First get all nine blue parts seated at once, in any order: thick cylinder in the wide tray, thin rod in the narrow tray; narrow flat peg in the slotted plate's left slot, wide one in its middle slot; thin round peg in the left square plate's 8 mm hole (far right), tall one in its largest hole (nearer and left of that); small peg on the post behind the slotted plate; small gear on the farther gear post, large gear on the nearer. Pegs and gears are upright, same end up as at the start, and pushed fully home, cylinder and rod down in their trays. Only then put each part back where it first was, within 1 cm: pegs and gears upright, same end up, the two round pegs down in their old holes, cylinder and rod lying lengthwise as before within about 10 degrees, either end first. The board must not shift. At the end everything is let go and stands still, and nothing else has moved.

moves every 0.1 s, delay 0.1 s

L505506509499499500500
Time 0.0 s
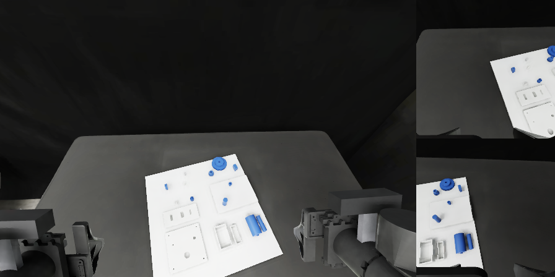C551 R558610272496569572600498507074 L435606265497565576600501503074

L509513517
L513521527497496499493
L516530530494495499493
L514529527494494499500
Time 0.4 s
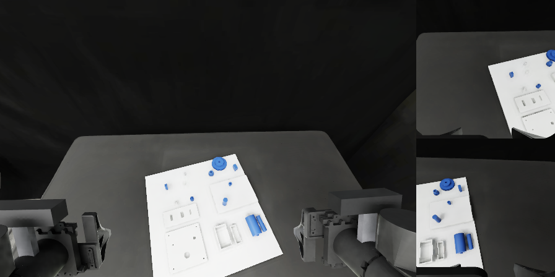C551 R558610272496569572600498507074 L439610272497565576600500504064

L513527527495493499494
L513524530495492499491
L514525531495491499500
L515528531494491499494
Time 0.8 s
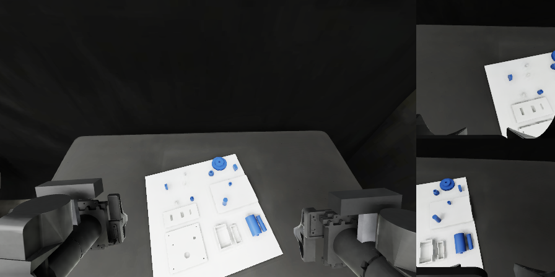C551 R558610272496569572600498507074 L444617282494569572600499509059

L515530531494490499490
L515528532495490499500
L515529532495491499493
L516530532495491499491
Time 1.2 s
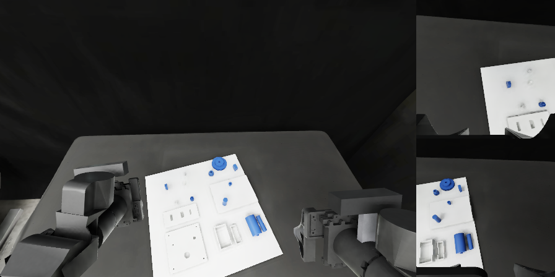C551 R558610272496569572600498507074 L449624292490573568599499517041

L515530530494491500500
L516532529494491500493
L516534528493492500490
L516534527494492500500
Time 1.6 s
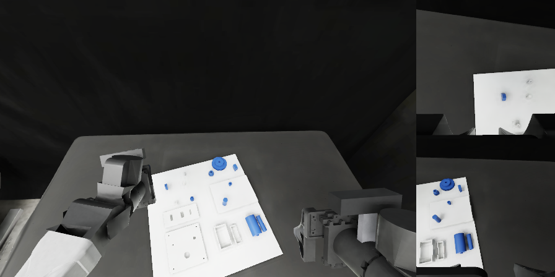C551 R558610272496569572600498507074 L454631304486575565597498524030

L514535524494493500500
L512533520495494500495
L510531516495496500500
L508528511495496501500
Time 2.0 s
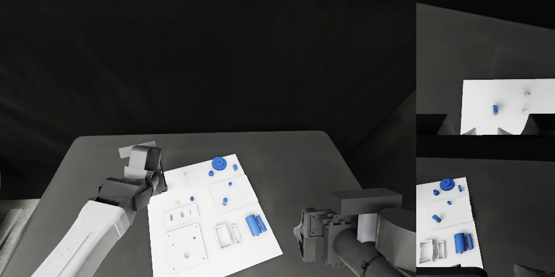C551 R558610272496569572600498507074 L458638312483577562596498529027

L507524507496497501500
L506523504496498501500
L506523503496499501500
L505523503496499501500
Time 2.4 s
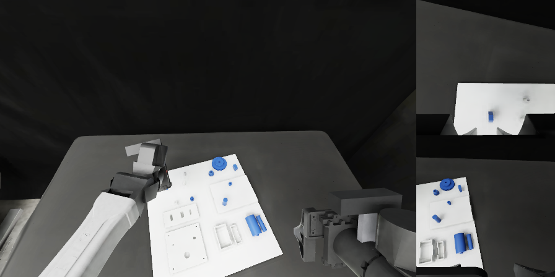C551 R558610272496569572600498507074 L460640315483577561595497530027

L505525502496499502500
L505525502496500502500
L505524502496500502500
L505523503497500501500
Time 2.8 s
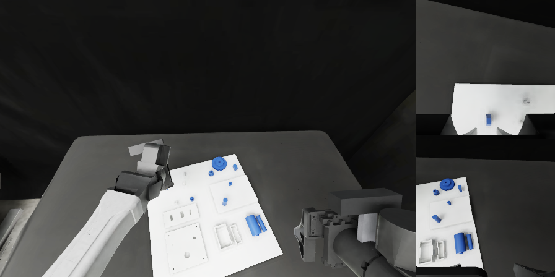C551 R558610272496569572600498507074 L460643316482578560595498531027

L504520501497500501500
L503518500497500501500
L503516499497500501500
L503516499497500501500
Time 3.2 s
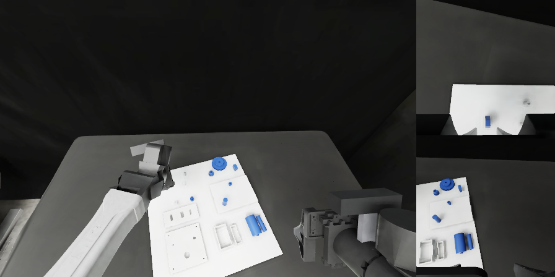C551 R558610272496569572600498507074 L460644317482578560595498531027

L503516499497500501500
L503516499497500501500
L503515499497500501500
L502510499
L501503500
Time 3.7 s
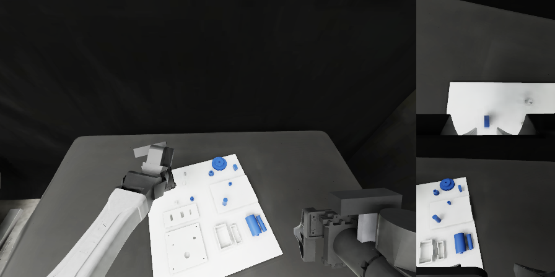C551 R558610272496569572600498507074 L461648316482579558595499530027

hold
L499498500
hold
hold
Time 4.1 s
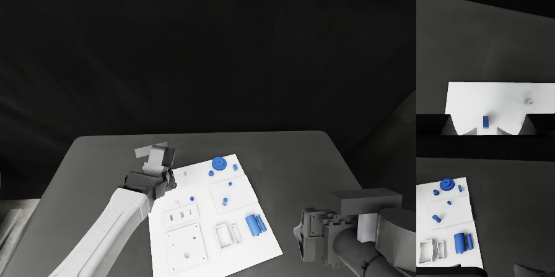C551 R558610272496569572600498507074 L461648317482579559595499531027

hold
L497501505501498500500
L495503511503497501500
L495503511503497501500
L495509507
L496511504
L496513503
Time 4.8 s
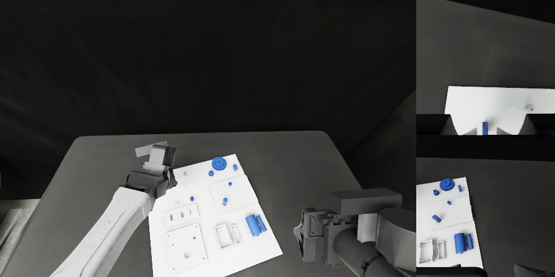C551 R558610272496569572600498507074 L461648320480577561595499532027

L496515500
L495518496497500500500
L494521494495500501500
L494522492495500501500
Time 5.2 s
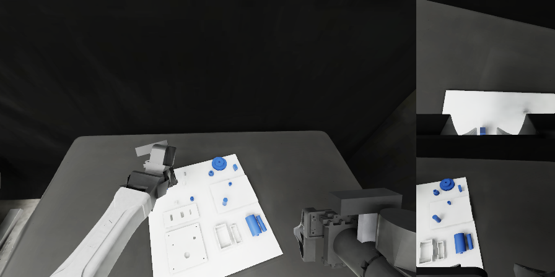C551 R558610272496569572600498507074 L461649321480576562595498533027

L495522491494500501500
L495520491495500501500
L496517493496500501500
L495516493496500501500
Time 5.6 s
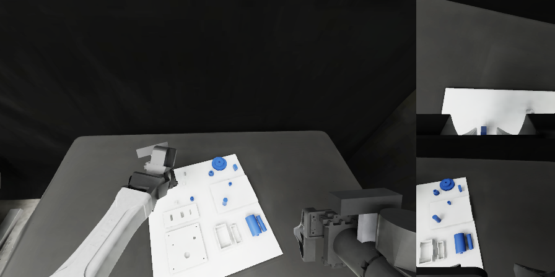C551 R558610272496569572600498507074 L461651320480577561595499533027

L495514494496500500500
L495514494496500500500
L496514494497500500500
L498513495497500500500
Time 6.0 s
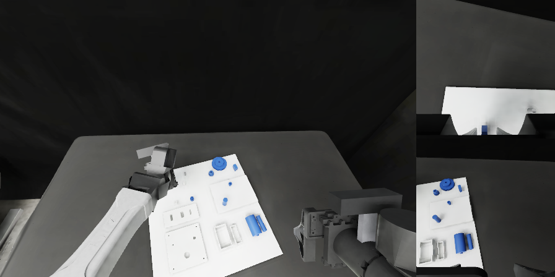C551 R558610272496569572600498507074 L461652319480578560595500533027

L499509497
L499503499
L500500500
hold
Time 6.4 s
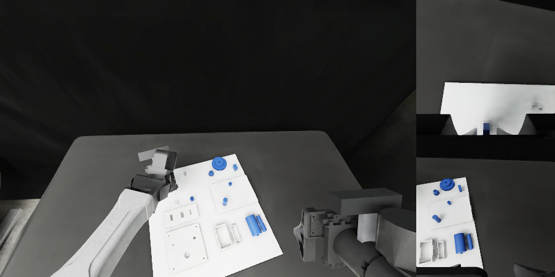C551 R558610272496569572600498507074 L461655318479579558595501532027

L499498501
L499498501
L499497501
L498497501
L498497501
L498497501
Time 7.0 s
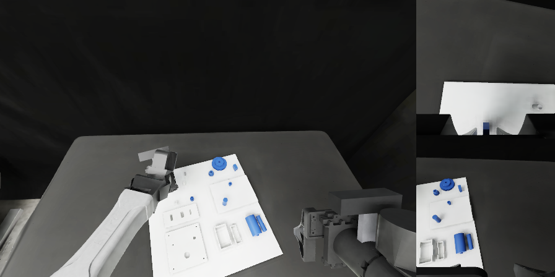C551 R558610272496569572600498507074 L461655318480579558595500532027

L499497501
L500497501
L500497501
L500497501
L501497501
L500497501
L500497501
L501497501
L501497501
L500497501
L500497501
L501497501
L501497501
L501497501
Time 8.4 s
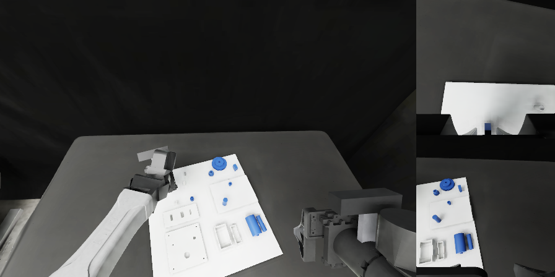C551 R558610272496569572600498507074 L460655318480579558595500533027

L500498501
L500498501
L500498501
L500498501
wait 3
L500499500500500500472
L500499500500500500472
L500499500500500500486
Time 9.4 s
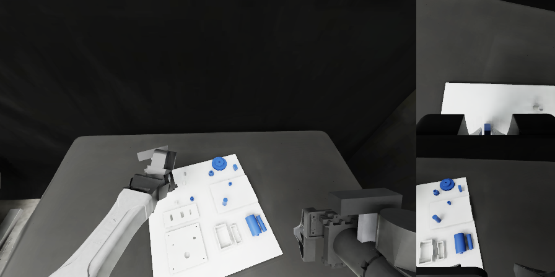C551 R558610272496569572600498507074 L460654319480579558595500533006

L500500499500500500494
L500500499500500500494
L500500499500500500494
L500493500501500500494
L501487501503500500494
L501478502505500499494
L501469503506500499494
L504455495506500499494
L506445487505500500494
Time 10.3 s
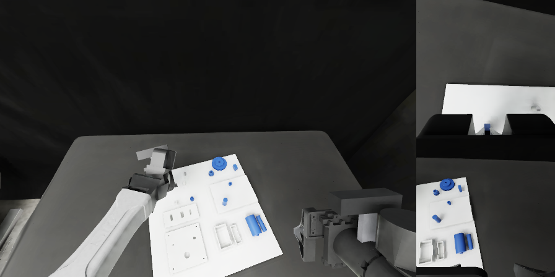C551 R558610272496569572600498507074 L460651318480578559595500533006

L510446477503501501494
L513453471502501502494
L516466473501501503494
L517483465497501504494
